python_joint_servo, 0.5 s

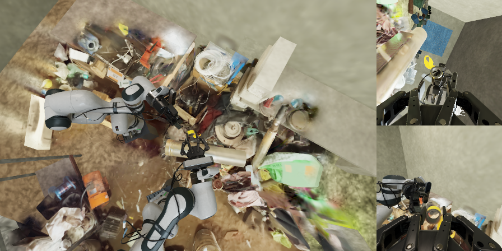R joints 27 -34 3 -130 77 132 -85, 385 23 654, 22 94 -25, 97 -23 0, 40. L joints -17 -53 3 -154 -102 121 -3, 352 92 638, 32 -94 13, 28 22 93, 54. Camera 346 -29 1394, 6 13 -99, 91 -41 0
right.servo_j([0.463, -0.602, 0.055, -2.271, 1.348, 2.304, -1.482])
right.gripper.move(0.040)
left.servo_j([-0.304, -0.929, 0.060, -2.681, -1.788, 2.120, -0.057])
left.gripper.move(0.054)

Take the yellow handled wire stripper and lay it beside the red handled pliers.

right.gripper.move(0.000)
left.servo_j([-0.336, -0.803, -0.020, -2.593, -1.892, 2.177, 0.007])
left.gripper.move(0.055)
